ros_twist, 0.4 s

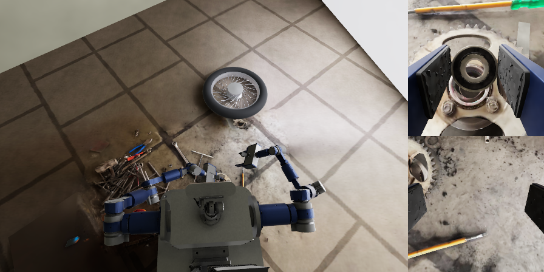R 451 -249 175, 20 50 -84, 93 -38 0, 86. L 318 -115 104, -14 -67 -73, -98 19 1, 39. Camera -140 31 1600, 49 -3 -87, -6 -100 0

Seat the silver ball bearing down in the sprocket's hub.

right_twist: {linear: {x: 0.000, y: 0.000, z: 0.000}, angular: {x: 0.00, y: 0.00, z: 0.00}}
right_gripper: {position: 0.086}
left_twist: {linear: {x: 0.007, y: 0.001, z: -0.010}, angular: {x: 0.02, y: -0.02, z: 0.02}}
left_gripper: {position: 0.000}
